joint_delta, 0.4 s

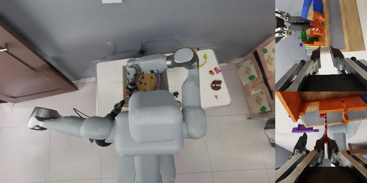R joints 33 84 -93 85 -146 -18 63, 271 86 164, -53 9 -84, -18 -98 1, 8. L joints 2 -16 116 -126 14 27 -47, 256 151 141, 74 -48 -46, -52 1 -85, 20. Camera -43 50 1316, 31 -1 -95, -5 -100 0

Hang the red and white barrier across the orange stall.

R485492522510454499514492 L511505485500507499508501
